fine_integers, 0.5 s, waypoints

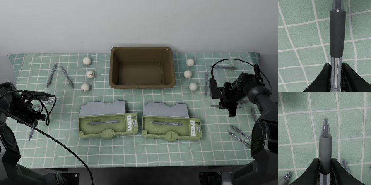R 306 -360 82, -1 0 -100, 100 -7 -1, 10. L 240 428 82, -14 2 -99, -12 -99 0, 10. Camera 4 12 871, 42 -2 -91, -2 -100 1
30637,-36048,8247,-22904,-21363,128,959,24027,42831,8177,-31162,1817,2248,971

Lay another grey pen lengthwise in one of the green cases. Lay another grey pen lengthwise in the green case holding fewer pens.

28042,-28074,7853,-22759,-21413,205,132,23566,36094,7983,-31088,-5269,2404,240
